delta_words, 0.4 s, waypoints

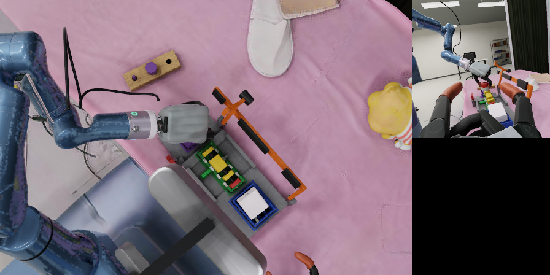R 154 1166 -79, -51 -15 84, 83 17 53, 60, tips 29 91 127, 23 142 141, 4 69 73, -14 77 68, -33 79 67. L -39 1286 220, 2 97 23, 99 0 -11, 43, tips -17 90 123, -3 128 151, 7 71 81, 25 77 72, 45 80 77. Camera 1374, 0 99 15, 100 0 0

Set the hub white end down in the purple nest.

R right 0 open 6t500501500i500499500r500500500 L left 1 down 8 near 1 tipaway 0 close 43t500500500i500500500l500500500
